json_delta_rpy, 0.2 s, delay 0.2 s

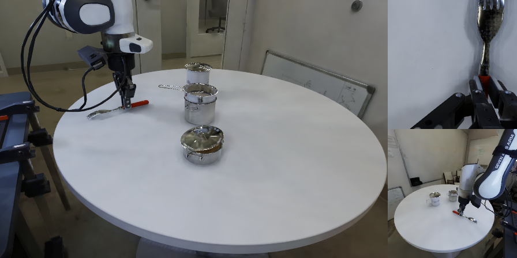R 445 132 20, 0 1 -100, -15 99 1, 14. Camera 314 -594 361, 39 77 -51, 90 -43 3

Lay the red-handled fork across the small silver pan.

{"arm": {"position": {"x": 6.3, "y": -3.3, "z": 43.2}, "grip": 0.00}}
